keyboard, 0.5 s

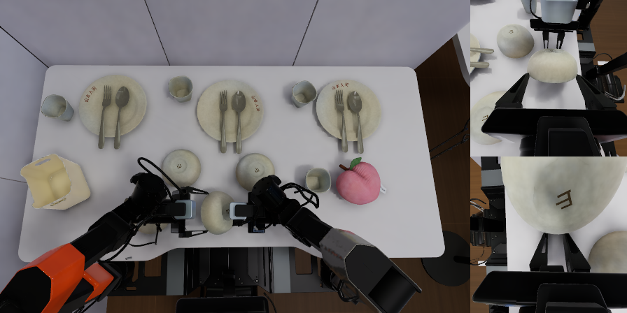R 29 838 28, -63 78 0, 1 1 100, 24. L -62 775 30, 82 57 0, 1 0 -100, 94. Camera 850, 2 97 23, 100 -2 0

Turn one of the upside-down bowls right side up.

R> d1 L> d1 r2 w1 x1
